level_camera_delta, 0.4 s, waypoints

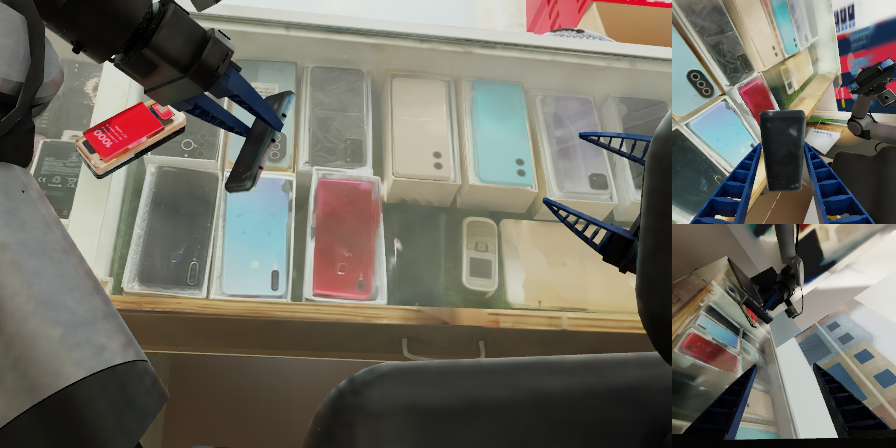R 293 547 386, -91 -2 41, 24 -83 50, 68. L -12 586 444, 77 63 -14, 55 -76 -35, 48. Camera 690, 10 86 50, 99 -12 0

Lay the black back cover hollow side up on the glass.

R404511497542465492499 L553490477483479460489
